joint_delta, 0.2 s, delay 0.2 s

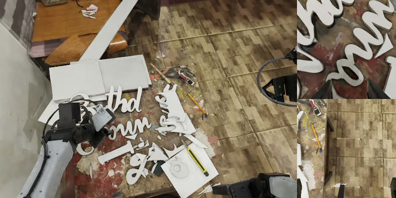R joints -13 76 99 -85 -7 -12, 269 -354 322, 49 1 -87, 1 -100 0, 98. L joints -8 93 58 -34 26 46, 340 193 92, 28 -47 -84, -85 -52 1, 40. Camera 96 83 803, 42 -10 -90, -23 -97 0

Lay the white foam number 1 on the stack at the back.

L562426428391577769506
